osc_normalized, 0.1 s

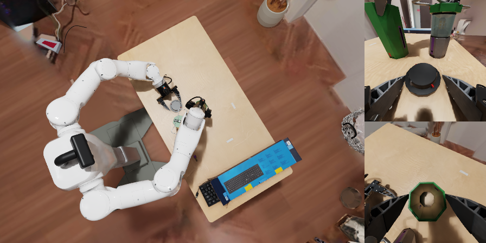R 596 32 120, 38 32 -87, 64 -77 0, 82. L 476 127 7, 19 -87 -46, -98 -21 0, 82. Camera 388 -162 1407, 6 12 -99, 90 -43 0

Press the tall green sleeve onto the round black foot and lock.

[0.000, 0.001, 0.003, 0.000, 0.000, 0.000, -0.99, 0.000, 0.000, 0.000, 0.000, 0.000, 0.000, -0.99]
